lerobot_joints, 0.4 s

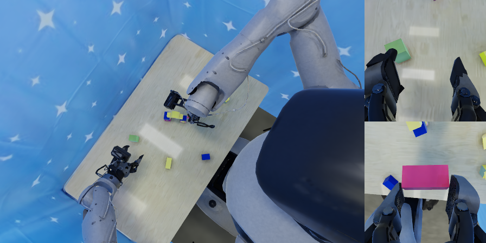R joints 31 -63 -36 -116 67 57 24, 318 -91 194, 4 1 -100, 13 -99 -1, 56. L joints 1 -44 37 -67 46 -41 35, 444 189 123, 7 -82 -57, -100 -9 -1, 63. Camera 260 88 1032, 10 -14 -98, -82 -57 0
{"right_j1.pos": 31.1, "right_j2.pos": -62.6, "right_j3.pos": -35.5, "right_j4.pos": -116.0, "right_j5.pos": 67.4, "right_j6.pos": 57.2, "right_j7.pos": 23.8, "right_grip.pos": 46, "left_j1.pos": 1.1, "left_j2.pos": -44.0, "left_j3.pos": 36.8, "left_j4.pos": -67.2, "left_j5.pos": 46.5, "left_j6.pos": -41.1, "left_j7.pos": 34.8, "left_grip.pos": 52}

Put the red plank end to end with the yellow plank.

{"right_j1.pos": 23.4, "right_j2.pos": -78.4, "right_j3.pos": -33.6, "right_j4.pos": -112.6, "right_j5.pos": 74.5, "right_j6.pos": 56.6, "right_j7.pos": -5.6, "right_grip.pos": 37, "left_j1.pos": 1.0, "left_j2.pos": -44.0, "left_j3.pos": 37.1, "left_j4.pos": -67.2, "left_j5.pos": 46.3, "left_j6.pos": -41.0, "left_j7.pos": 34.9, "left_grip.pos": 52}
